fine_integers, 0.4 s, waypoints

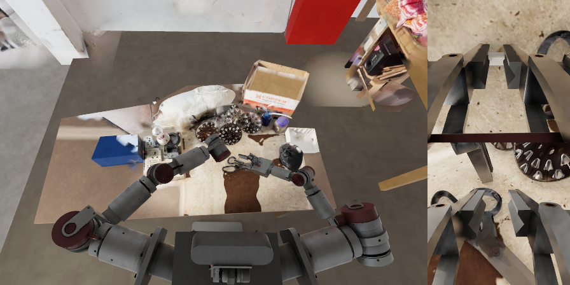R 425 -109 47, 48 69 -54, 82 -57 0, 26. L 466 -14 17, 20 -16 -97, -55 -83 2, 15. Camera -2 38 1191, 42 0 -91, 0 -100 1
42545,-10881,4713,-21473,-11256,-11720,2603,46569,-1362,1721,28952,-8725,3616,1519

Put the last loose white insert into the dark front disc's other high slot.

42554,-10881,4725,-21480,-11240,-11721,2700,46808,-1390,957,28906,-9273,3764,1429
